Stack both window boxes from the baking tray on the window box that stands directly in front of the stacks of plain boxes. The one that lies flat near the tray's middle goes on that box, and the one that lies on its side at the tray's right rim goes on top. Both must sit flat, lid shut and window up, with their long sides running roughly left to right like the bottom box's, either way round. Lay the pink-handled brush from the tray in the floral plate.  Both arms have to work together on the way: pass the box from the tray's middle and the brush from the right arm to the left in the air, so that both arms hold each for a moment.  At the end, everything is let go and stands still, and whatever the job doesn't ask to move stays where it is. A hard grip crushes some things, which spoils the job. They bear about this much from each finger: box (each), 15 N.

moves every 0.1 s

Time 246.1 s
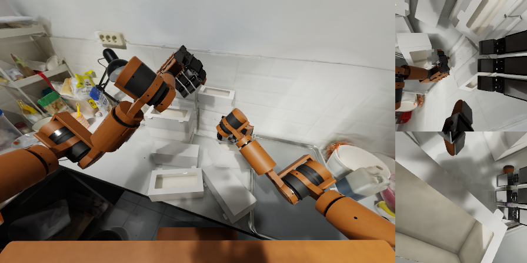C545 R545657388454581464411456514087e577612296 L502565388577563494450566557046e420583310 E500545

R512502506501493493493
R512502506502493494495
R513503506501494495491
R512503505501494495500
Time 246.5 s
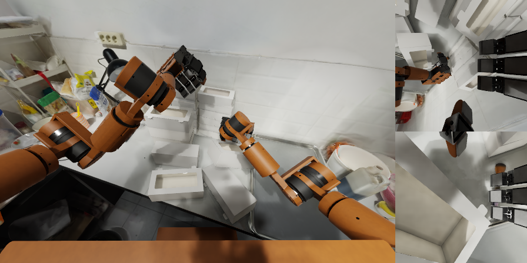C545 R550658390465585461407463504077e581614296 L502565388577563494450566557046e420583310 E500545

R512503505501494495491
R513503505501494495492
R513503506501494495500
R512504506500494495491e506507495
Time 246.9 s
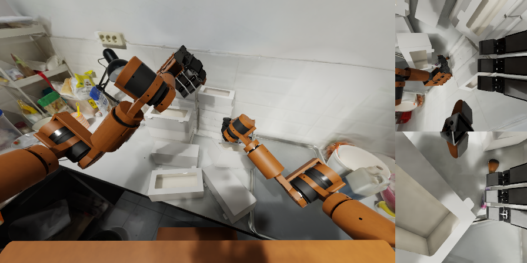C545 R556659393475588459405471495063e586616295 L502565388577563494450566557046e420583310 E500545

R511506506500493495493e506507494
R510506506500493495500
R511506506500493495491
R510505506501493496492
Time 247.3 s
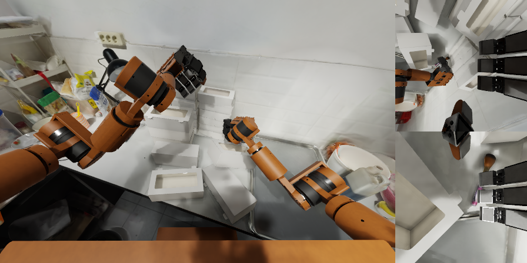C545 R560662395486589458404477485051e589618294 L502565388577563494450566557046e420583310 E500545

R510505505501493496500
R507504504500495497500
R507503503499493496496
R507502503499491495495e508507494
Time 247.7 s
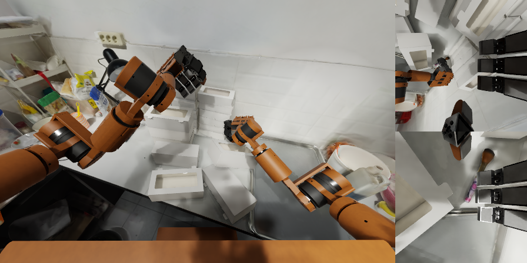C545 R563663397496590456405483474046e594620293 L502565388577563494450566557046e420583310 E500545

R507503502500492496500e507507493
R505503501500492497500
R507502502500492496500
R506502502500493497500
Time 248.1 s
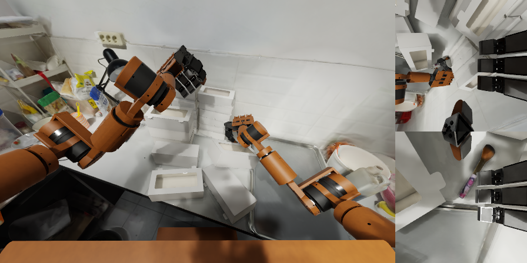C545 R566664398506590456408489463045e598622291 L502565388577563494450566557046e420583310 E500545

R505502501499494497500
R504501501500494497496
R503501502500495498500
R504502501500495498500
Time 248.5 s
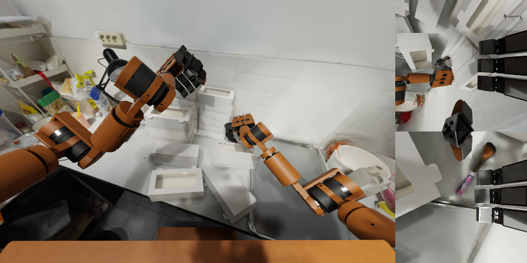C545 R567664399513589457411492456041e602623291 L502565388577563494450566557046e420583310 E500545

R503501501500496498500
R503501501500496498500
R503501501500496498500
R503501500500497498500e500503496
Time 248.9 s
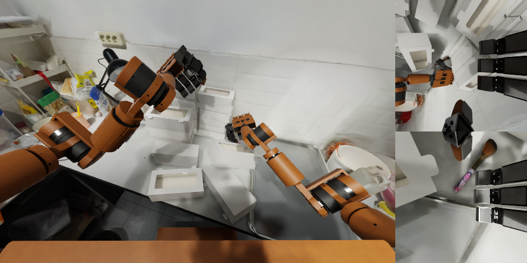C545 R569665399519589458413495451041e604623290 L502565388577563494450566557046e420583310 E500545

R502501500e499503496
R502501500500498499500
R501500501500497498500
R502501501500497499500
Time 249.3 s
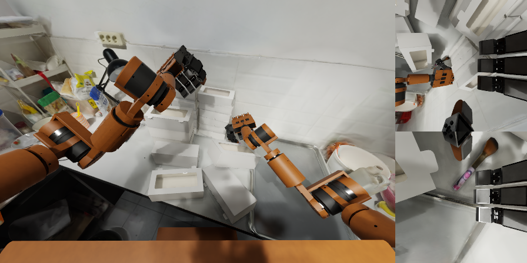C545 R569665399522588459415496448041e605624289 L502565388577563494450566557046e420583310 E500545

R502501500500497499500
R503501500500497498500
R502501501500497498500
R502501501500497499500
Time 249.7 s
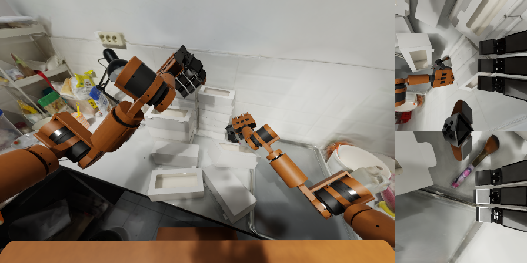C545 R570665399525588460417498445041e607624289 L502565388577563494450566557046e420583310 E500545

R502501500500497499500
R502501500500497499500
hold
hold
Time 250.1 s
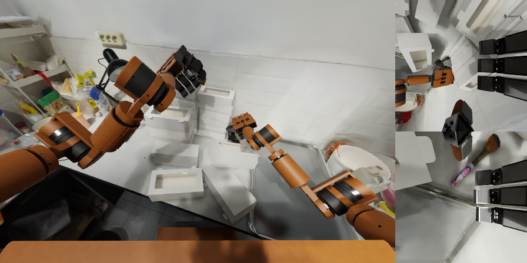C545 R571665400527588461419499442041e609624289 L502565388577563494450566557046e420583310 E500545

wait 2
R500501500
R501502501
R501502501500501499500
R500502501
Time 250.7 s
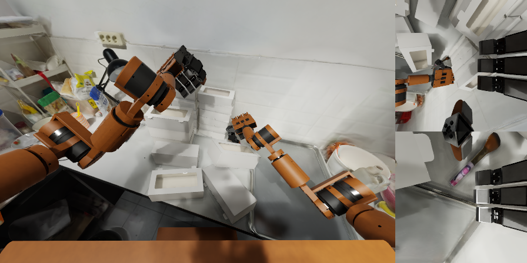C545 R571666400528588461419500442041e609624289 L502565388577563494450566557046e420583310 E500545

R500502501
R500502500
R501503500
R501503501
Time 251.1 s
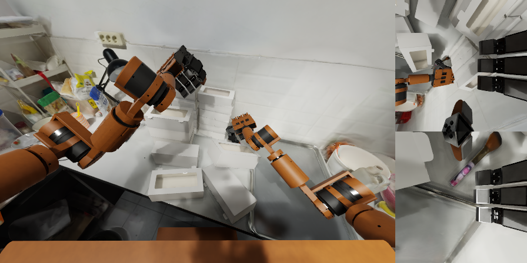C545 R572667400528587460418500442041e608624289 L502565388577563494450566557046e420583310 E500545

R500502501
R501502501500501499500
R501503501
R500502500
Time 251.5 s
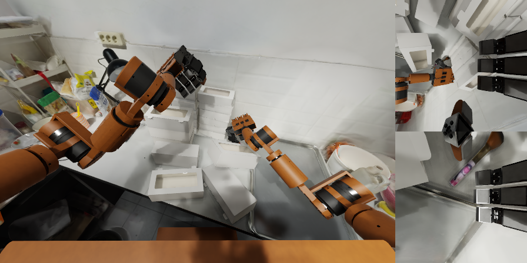C545 R572668400528587460418501443041e608624289 L502565388577563494450566557046e420583310 E500545

R500502500
R501502501
R501502501
R500502500
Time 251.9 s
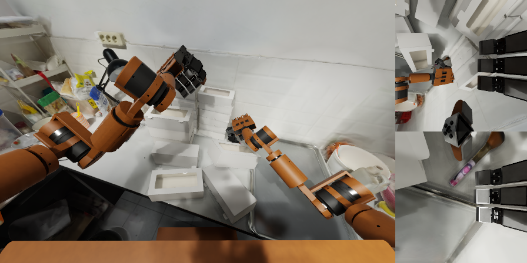C545 R572669401528587460418501443041e608624289 L502565388577563494450566557046e420583310 E500545

R500503500e495503497
R500503500
R499503499
R500502500
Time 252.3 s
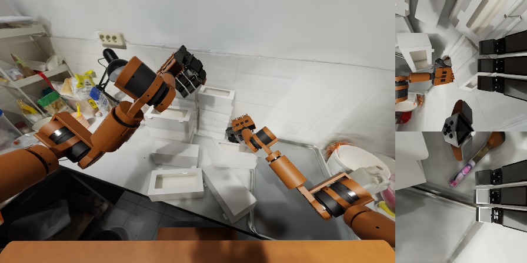C545 R572669401529587460418501443041e607625288 L502565388577563494450566557046e420583310 E500545

R500503500
R500503500
R500503500
R500502500
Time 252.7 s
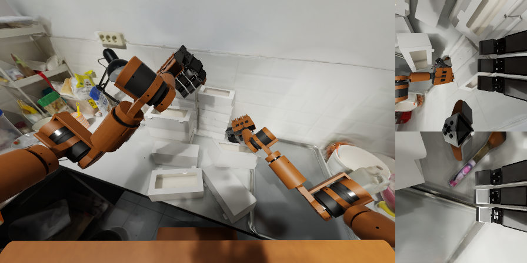C545 R572670401529587460418501443041e606625288 L502565388577563494450566557046e420583310 E500545

R500502500
R500502500
R500503500
R499503500
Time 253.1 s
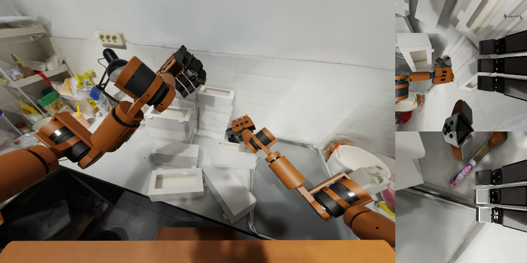C545 R572671401528587460418501443041e606625288 L502565388577563494450566557046e420583310 E500545

R500503500
R500503500
R500503500
R500502500
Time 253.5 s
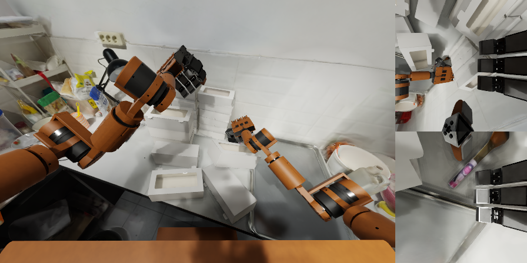C545 R573672401528587460418501443041e606625288 L502565388577563494450566557046e420583310 E500545

R500502500
R500503500
R500503500
R500500500
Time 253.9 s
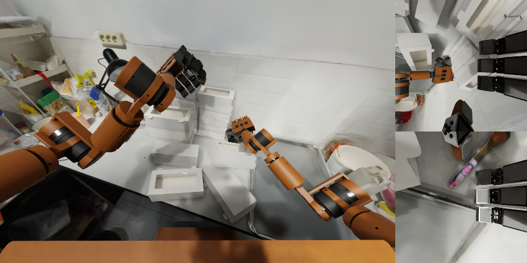C545 R573673401529587460418501443041e606625288 L502565388577563494450566557046e420583310 E500545

R500500500
hold
hold
R500502500500500500494
R500504500500500500494
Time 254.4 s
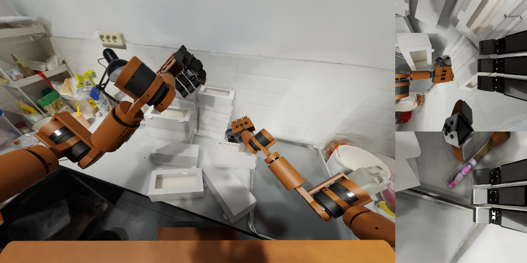C545 R573673401528587460418501443033e606625288 L502565388577563494450566557046e420583310 E500545

R500504500
R500503500
R500503500500500500496
R500503500
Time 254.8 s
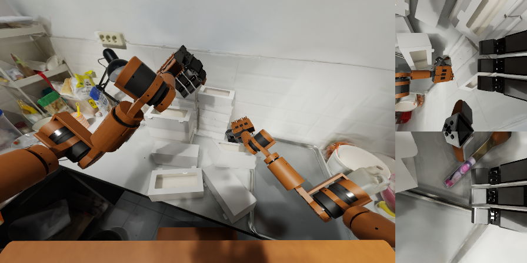C545 R573675401528587460418501443029e606625287 L502565388577563494450566557046e420583310 E500545

R500503499
R500503500
R500503500
R500502500
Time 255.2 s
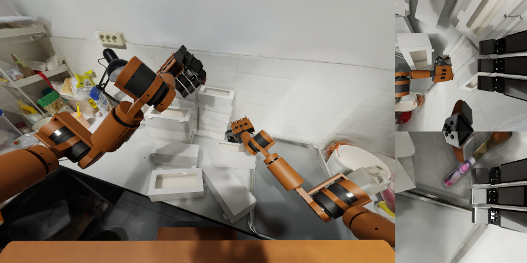C545 R573675401529587461418501443029e606625287 L502565388577563494450566557046e420583310 E500545

R499502500500500500495
R499503499500500500495
R500503499
R501503500
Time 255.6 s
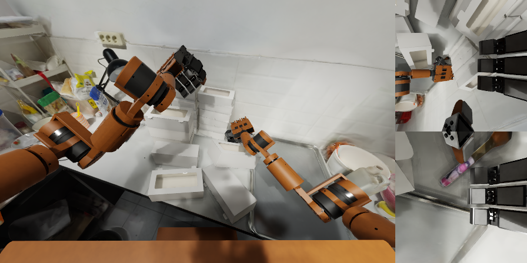C545 R572676402529588461418502443024e605626287 L502565388577563494450566557046e420583310 E500545

R500503500500500500495
R500504499500500500495
R501505497
R500502499499500500483
